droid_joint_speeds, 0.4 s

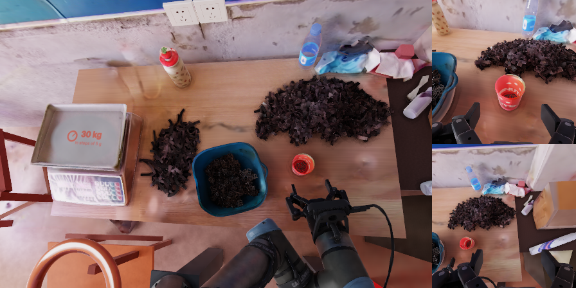R joints -74 -55 -110 -78 83 16, 379 -339 429, 48 -2 -88, -4 -100 0, 87. L joints -143 -113 -127 -2 134 -52, 365 -133 101, 78 14 -62, 17 -99 0, 88. Camera 293 -4 851, 24 18 -95, 4 -98 -18

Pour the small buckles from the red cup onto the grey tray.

[0.00, 0.00, 0.00, 0.00, 0.00, 0.00, 0.00, 0.17, -0.27, 0.06, 0.35, -0.08, 0.21, 0.00]
